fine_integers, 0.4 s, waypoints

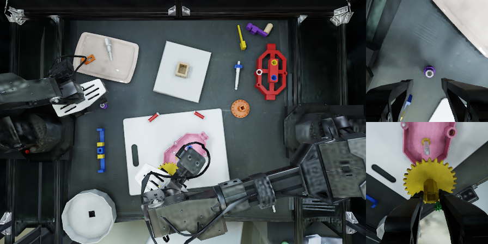R -129 27 171, 1 -1 -100, -62 -78 0, 21. L 91 275 59, 0 0 -100, 49 -87 0, 45. Camera 15 -8 701, 3 -1 -100, 0 -100 1
-12919,2736,17121,29610,-10309,126,2056,9058,27471,5861,30370,7965,-58,4516

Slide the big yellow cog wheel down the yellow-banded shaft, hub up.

-9468,544,14629,29545,-10689,61,0,9069,27455,5870,30366,7964,-67,4600
